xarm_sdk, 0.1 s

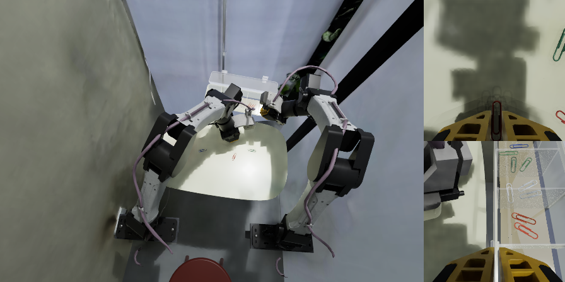R 440 -159 93, 23 70 -67, 97 -15 18, 2. L 360 -55 21, -10 -37 -92, -95 -25 20, 7. Camera 8 16 817, 38 2 -92, 7 -100 1
right.set_servo_cartesian([440.2, -159.2, 92.8, 164.8, -45.8, 92.3])
right.set_gripper_position(21)
left.set_servo_cartesian([360.5, -55.5, 20.7, 167.8, -19.0, -71.1])
left.set_gripper_position(63)

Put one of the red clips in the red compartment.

right.set_servo_cartesian([440.2, -159.2, 92.9, 164.8, -45.8, 92.3])
right.set_gripper_position(0)
left.set_servo_cartesian([372.3, -46.1, 62.1, 166.6, -19.4, -56.1])
left.set_gripper_position(27)
